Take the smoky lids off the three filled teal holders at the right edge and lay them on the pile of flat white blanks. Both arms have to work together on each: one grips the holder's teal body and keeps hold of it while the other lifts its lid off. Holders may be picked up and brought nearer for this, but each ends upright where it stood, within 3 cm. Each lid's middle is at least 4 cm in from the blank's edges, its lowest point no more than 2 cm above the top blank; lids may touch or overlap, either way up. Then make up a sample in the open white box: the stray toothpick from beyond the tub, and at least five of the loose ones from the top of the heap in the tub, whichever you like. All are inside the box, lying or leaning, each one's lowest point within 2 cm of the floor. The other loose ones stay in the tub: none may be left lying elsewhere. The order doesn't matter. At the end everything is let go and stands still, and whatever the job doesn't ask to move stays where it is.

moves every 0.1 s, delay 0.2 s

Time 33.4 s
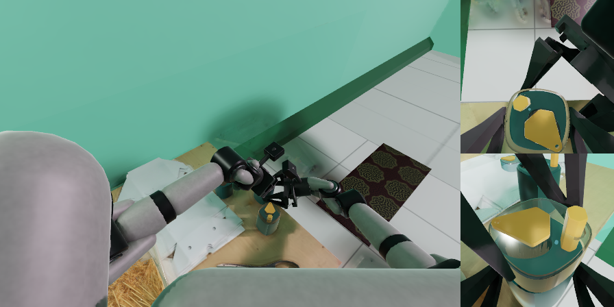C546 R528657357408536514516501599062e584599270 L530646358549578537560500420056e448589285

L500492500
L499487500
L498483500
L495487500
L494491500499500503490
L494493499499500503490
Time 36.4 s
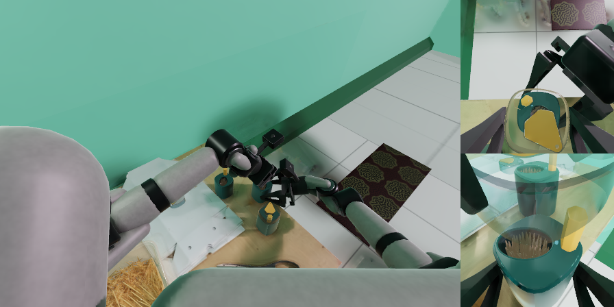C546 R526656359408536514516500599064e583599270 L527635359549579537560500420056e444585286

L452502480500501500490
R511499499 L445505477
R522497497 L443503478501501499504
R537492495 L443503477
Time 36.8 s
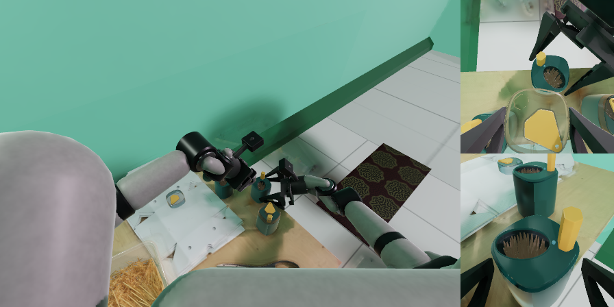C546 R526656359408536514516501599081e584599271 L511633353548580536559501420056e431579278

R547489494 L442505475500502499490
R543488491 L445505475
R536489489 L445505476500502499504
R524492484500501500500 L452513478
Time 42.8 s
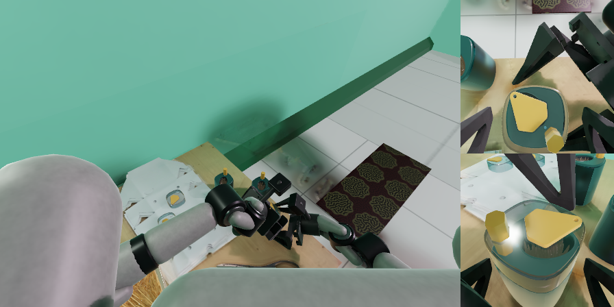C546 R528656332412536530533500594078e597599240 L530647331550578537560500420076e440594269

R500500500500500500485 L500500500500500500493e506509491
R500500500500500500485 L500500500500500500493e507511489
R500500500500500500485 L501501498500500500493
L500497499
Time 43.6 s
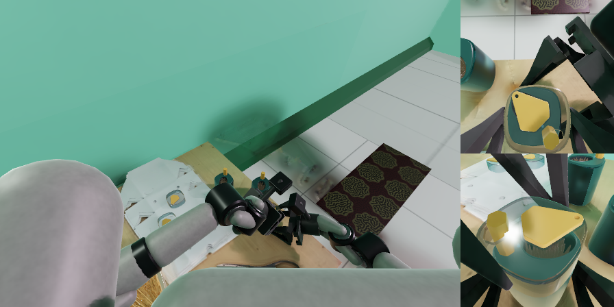C546 R528656332412536531533500594061e597599240 L530645331550579537559500420056e441596267

L499489499
L498490501
L498491501
L497492502
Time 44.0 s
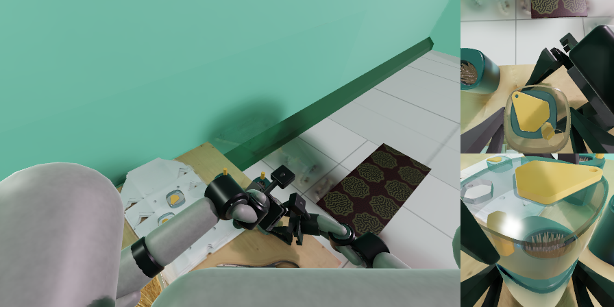C546 R528656332412536531533500594061e597599240 L531639331550578537559500419056e442598266

L497492503
L498492502e507506496
L498492502e507506496
L498495502
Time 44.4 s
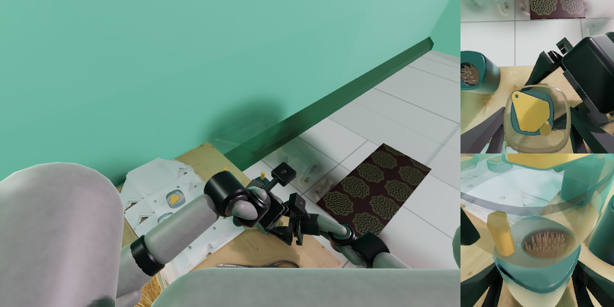C546 R528656332412536531533500594061e597599240 L530636331550579536559500419056e442598266

L497500501
L497500501
L497500501
L497500501
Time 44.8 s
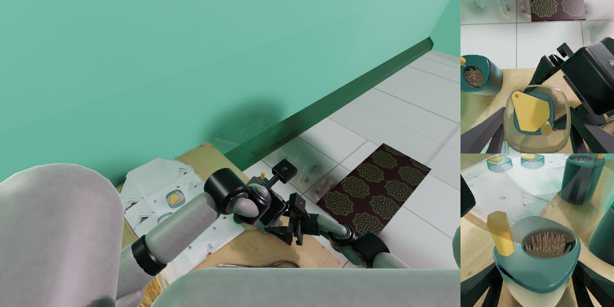C546 R528656332412536531533500594061e597599240 L531634331550578537559500419056e443599266

L497500501
hold
hold
hold
hold
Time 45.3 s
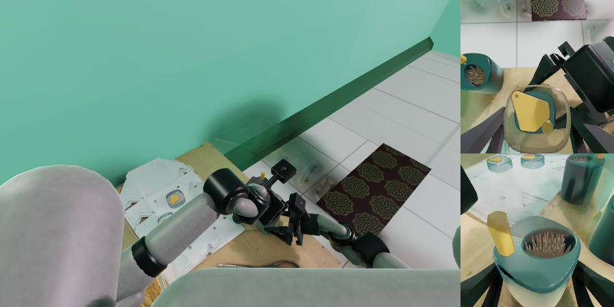C546 R528656332412536531533500594061e597599240 L530634331550578537560500420056e444599265

hold
hold
R500500500500500500526 L488497499
R500500500500500500526 L477494498
R501499500500500500519 L458498496
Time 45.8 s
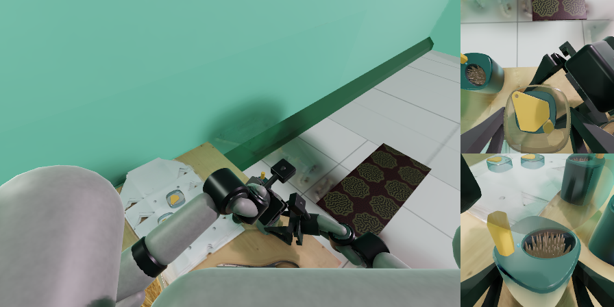C546 R528656332412536531533500594063e597599240 L529634331550578537560500420056e442598264

L448503493499502500490
R509497498 L442504494500503500490
R517496495 L443504493500503499490e442435489
R529493491 L448512493500503499490
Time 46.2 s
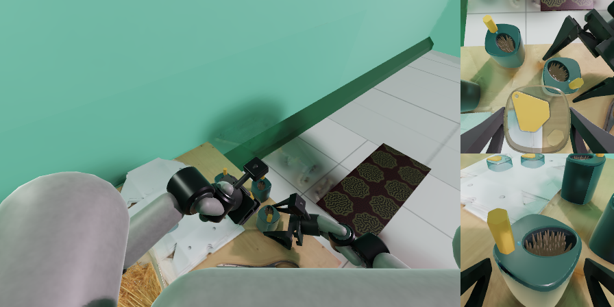C546 R528657332412536531533501594085e597598240 L511633331549579537560500420056e429590259

R535491487 L449519496
R538488485 L457531497
R536487484 L463544492499501499490e491480495
R528487486 L470543495e497491498
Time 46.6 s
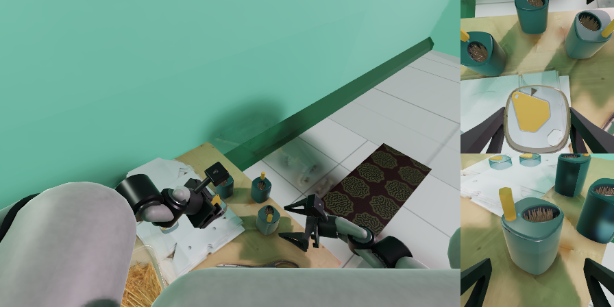C546 R540654329412536532534500594085e603593237 L490637330550579536557501418056e412571255

R522491488 L475534499
R510494492 L488521505503501498490
R502498496 L498519502
R498497498 L504511502502500497490
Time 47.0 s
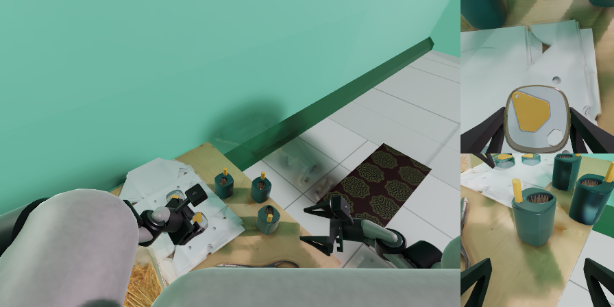C546 R552650325412536532534500594085e610586234 L478654328549580534556500417056e411568253

R498497498 L504505503502500498490
R498497498 L504501503502501498524
R499497499 L503499502501501498524
R500498500 L503498502502500498517
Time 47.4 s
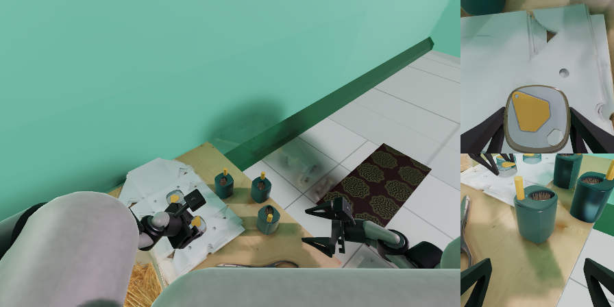C546 R552650324412536531534501594085e610586233 L477659328550580534556500417059e412571252

L503497502
L503497503e499495504
L503497503e499495504
L499497505
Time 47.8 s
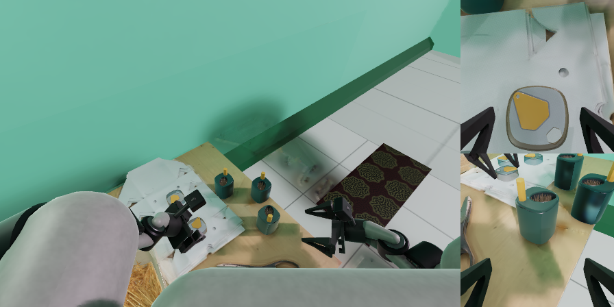C546 R552649324412536531533500594085e610585233 L478660328550580534556500417079e412572252

L499496506
hold
hold
hold
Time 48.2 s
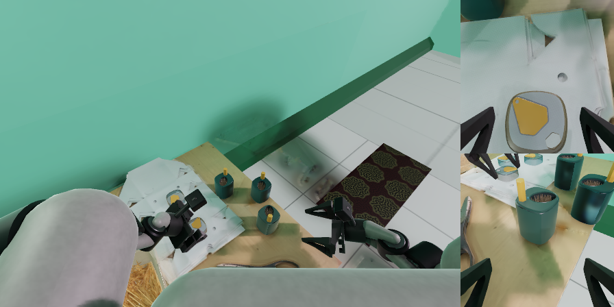C546 R552649324412536531533500594085e610585233 L478659329551578535556501417079e412571253

hold
hold
hold
L498487498
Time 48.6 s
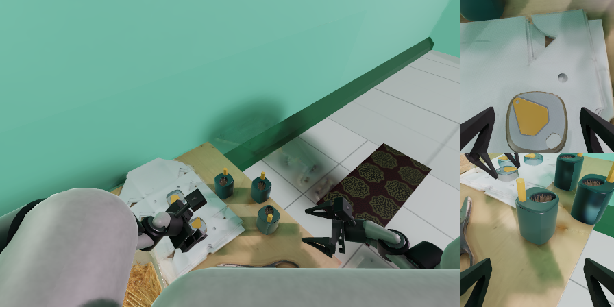C546 R552649324412536531533500594085e610585233 L478659329551578535556500417079e412570253

L497473497
L493463499501504501500
L487461501501506502500
L474471501501511506500
L469479500502517508500
